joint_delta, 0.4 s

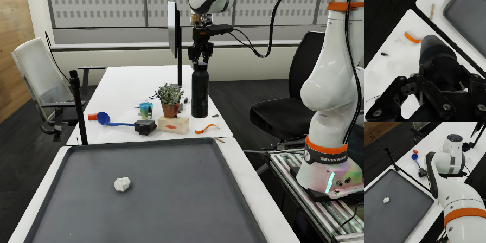R joints -62 0 8 -113 2 114 -5, 327 -452 312, 0 0 -100, 77 64 0, 60. Camera 550 759 593, -11 -91 -40, -99 12 0

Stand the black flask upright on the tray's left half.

R613517587502488517455460
